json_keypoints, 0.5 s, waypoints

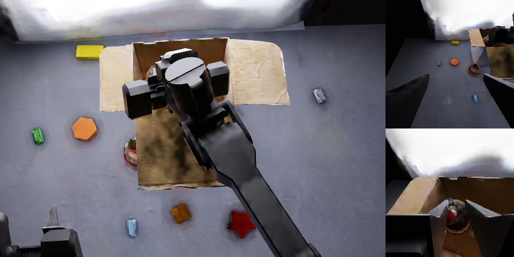R 610 48 168, 76 36 -54, 28 -93 -23, 23. L 351 248 288, 77 0 -64, 0 -100 -1, 86. Camera 279 13 893, 29 -2 -96, -6 -100 0
{"right": {"points": [519.0, 4.4, 233.3, 603.8, 68.1, 173.1, 616.0, 27.6, 163.1]}, "left": {"points": [258.1, 247.6, 364.5, 350.6, 195.1, 287.7, 350.7, 301.1, 288.5]}}

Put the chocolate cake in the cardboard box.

{"right": {"points": [536.7, 0.6, 205.9, 623.6, 57.9, 145.3, 629.2, 39.7, 139.3]}, "left": {"points": [258.2, 247.6, 364.3, 350.6, 195.1, 287.5, 350.8, 301.1, 288.3]}}
